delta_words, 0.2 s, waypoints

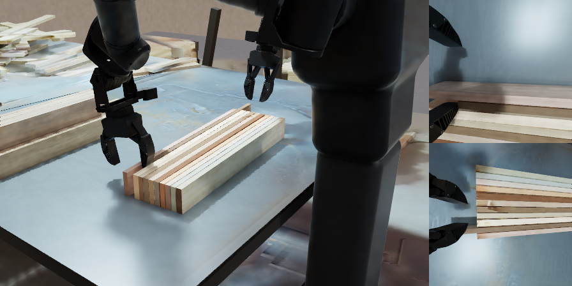R 130 433 1371, -20 93 -31, -85 0 53, 36. L -202 500 993, 13 99 -9, 84 -16 -51, 94. Camera 533, 0 39 92, 100 0 0

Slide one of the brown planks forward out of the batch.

R left 3 down 1 away 1 tipaway 0 close 1 L right 8 away 15 tipaway 0
